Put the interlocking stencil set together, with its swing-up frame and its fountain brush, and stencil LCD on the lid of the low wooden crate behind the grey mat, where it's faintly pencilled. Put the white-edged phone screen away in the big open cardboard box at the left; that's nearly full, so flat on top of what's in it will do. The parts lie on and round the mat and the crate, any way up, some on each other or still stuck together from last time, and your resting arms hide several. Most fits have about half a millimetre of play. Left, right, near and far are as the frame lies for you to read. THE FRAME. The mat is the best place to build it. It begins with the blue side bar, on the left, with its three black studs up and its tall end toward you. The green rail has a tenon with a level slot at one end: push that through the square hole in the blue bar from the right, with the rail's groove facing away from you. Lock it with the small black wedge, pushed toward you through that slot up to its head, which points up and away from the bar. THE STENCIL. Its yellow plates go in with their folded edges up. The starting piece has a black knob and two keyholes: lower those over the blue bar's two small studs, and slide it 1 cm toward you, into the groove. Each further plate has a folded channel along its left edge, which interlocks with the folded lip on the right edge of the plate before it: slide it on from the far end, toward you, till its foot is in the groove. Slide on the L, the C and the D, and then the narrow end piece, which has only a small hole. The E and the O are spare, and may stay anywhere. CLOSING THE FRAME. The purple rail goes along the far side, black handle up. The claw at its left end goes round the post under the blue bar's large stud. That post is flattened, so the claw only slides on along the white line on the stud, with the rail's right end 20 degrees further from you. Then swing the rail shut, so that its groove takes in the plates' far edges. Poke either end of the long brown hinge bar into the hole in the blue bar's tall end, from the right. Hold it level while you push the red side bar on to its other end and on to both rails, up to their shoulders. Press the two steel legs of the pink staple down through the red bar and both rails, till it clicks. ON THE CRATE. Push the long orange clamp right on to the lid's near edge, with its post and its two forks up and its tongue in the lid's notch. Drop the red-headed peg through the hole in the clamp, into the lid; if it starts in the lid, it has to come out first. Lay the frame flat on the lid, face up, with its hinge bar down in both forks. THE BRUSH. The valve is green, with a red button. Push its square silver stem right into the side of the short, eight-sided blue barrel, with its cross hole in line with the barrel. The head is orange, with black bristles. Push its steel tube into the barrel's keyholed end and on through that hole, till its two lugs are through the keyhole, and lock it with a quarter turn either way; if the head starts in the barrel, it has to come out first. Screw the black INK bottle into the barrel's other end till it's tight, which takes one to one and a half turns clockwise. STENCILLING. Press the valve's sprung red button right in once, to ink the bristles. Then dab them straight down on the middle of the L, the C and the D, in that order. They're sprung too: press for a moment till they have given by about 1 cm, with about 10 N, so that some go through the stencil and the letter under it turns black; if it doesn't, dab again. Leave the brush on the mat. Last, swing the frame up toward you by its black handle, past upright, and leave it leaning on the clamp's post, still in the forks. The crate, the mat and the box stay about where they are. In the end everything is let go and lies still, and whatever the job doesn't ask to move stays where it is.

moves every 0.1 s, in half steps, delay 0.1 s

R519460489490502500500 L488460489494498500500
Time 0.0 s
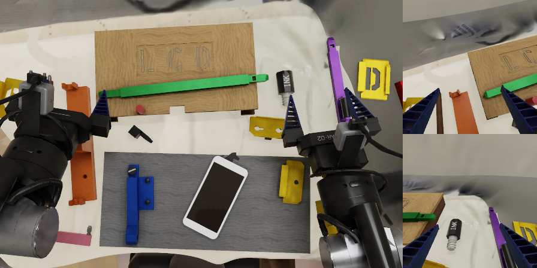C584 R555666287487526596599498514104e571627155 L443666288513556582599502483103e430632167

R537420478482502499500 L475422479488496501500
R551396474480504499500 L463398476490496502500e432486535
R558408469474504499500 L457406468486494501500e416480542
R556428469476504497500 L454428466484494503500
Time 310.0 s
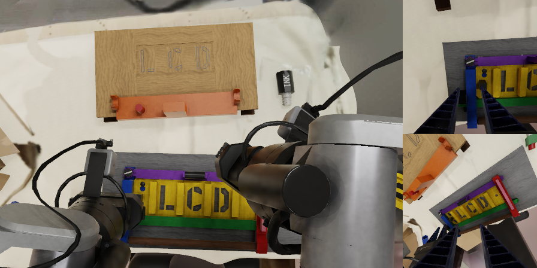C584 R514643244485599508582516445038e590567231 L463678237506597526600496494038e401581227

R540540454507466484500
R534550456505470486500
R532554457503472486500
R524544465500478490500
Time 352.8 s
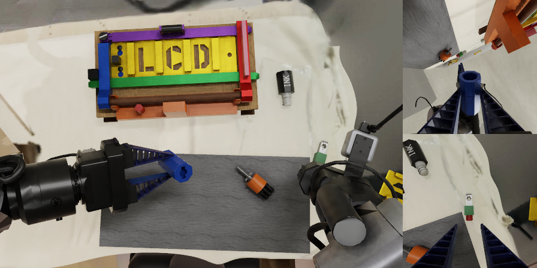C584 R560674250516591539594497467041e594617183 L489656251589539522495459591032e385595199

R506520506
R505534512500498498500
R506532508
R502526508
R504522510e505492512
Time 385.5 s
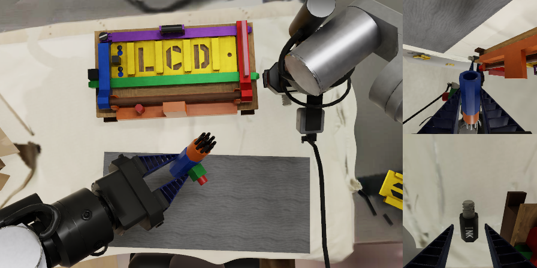C584 R545683292505600499400505492054e568576239 L494656252572555543444510582032e386586208

R502514502
R500514502
R500508502500498500460
R500502502500498500460e504510496
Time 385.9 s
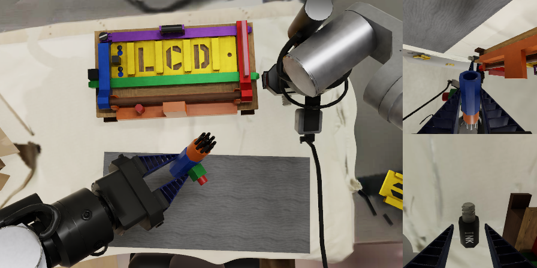C584 R545686292505600499400505492047e567578239 L494656252572555543444510582032e386586208

R500500502500500500460e506508496
R498500500500502500469
R500500500500500500469
R500500500500498500469
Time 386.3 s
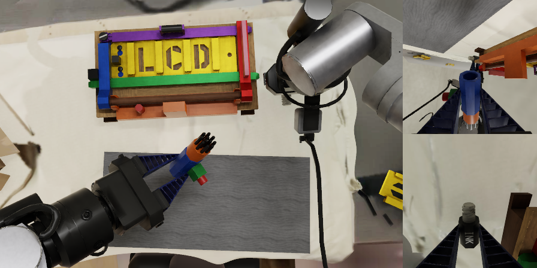C584 R545686292505600499400505492032e567579239 L494656252572555543444510582032e386586208

hold
hold
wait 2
L502498500502502500490e500502500
L508494500506506500490e502504500
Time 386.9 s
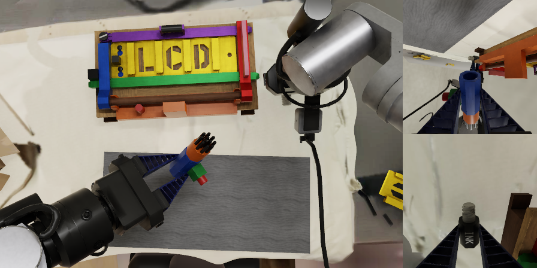C584 R545686292505600499401505491032e567579239 L494656252572555542444510582032e386586208

L514488499512510501490e502506500
L520480497520514501490e502508498
L526474495526520503490e502510496
L532470494532524504490e502512496
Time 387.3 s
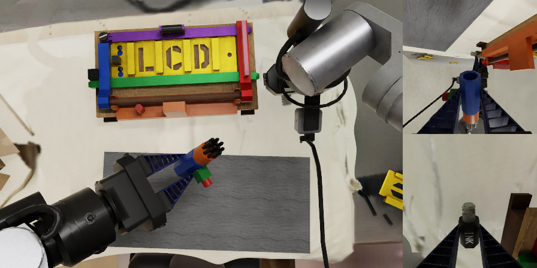C584 R545686292505600499401505491032e567579239 L497654251575551542451500587032e386587208

L534464494538526502490e502514496
L535462490542528504490e502514494
L535460490548530506490e502516492
L537456488552532504490e504518492
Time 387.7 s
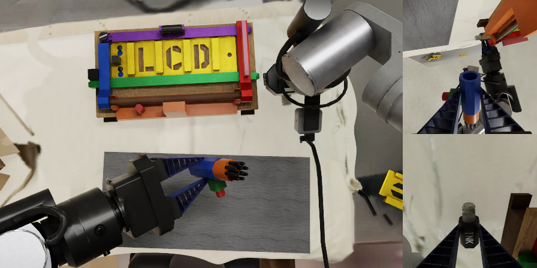C584 R545686292505600499401505491032e567579239 L504646250582542540470471591032e387590207

L533458488556532507490e504518490
L529460487562530509490e504518490
L529460485566530509490e505520488
L525464483568530509490e505522488
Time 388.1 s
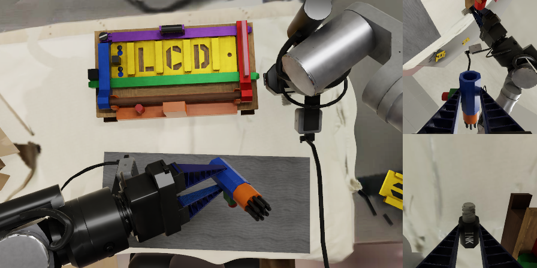C584 R545686292505600499401505491032e567579239 L511638246588530535494433574032e387594205

L521466485570528509490e505522486
L517474489573526514490e505520486
L512478491573524514490e505518488
L510484492573522516490e505520484
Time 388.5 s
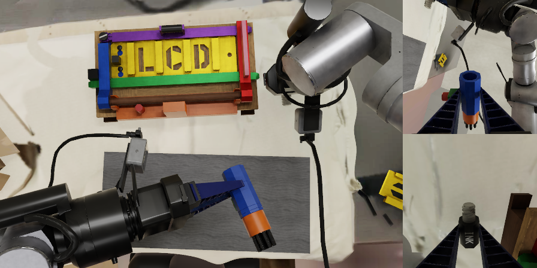C584 R545686292505600499401505491032e567579239 L515631243593521530513404527032e388598202

L506490496573520516490e505520484
L502492500573520518490e505518482
L496500504569516517490e505518482
L494504508571516519490e505518482
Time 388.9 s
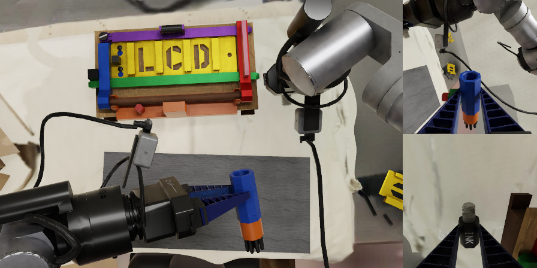C584 R545686292505600499401505491032e567579239 L516630242595518525525408470032e390602199

L492510510567514521490e505518482
L489510516563512521490e505516482
L485514515559512521490e505514482
L483516519555510521490e505514482
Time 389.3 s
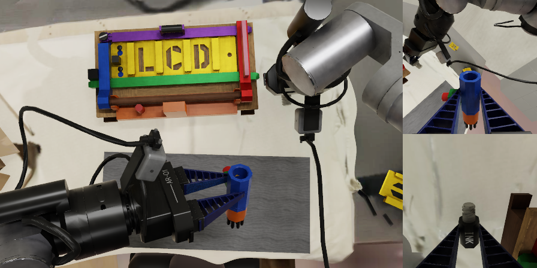C584 R545686292505600499401505491032e567579239 L514632244595521524532439427032e390605195

L481518521551508522490e505512482
L481518519545508520490e503510484
L483516517541508518490e503510486
L483516519535506518490e503508488
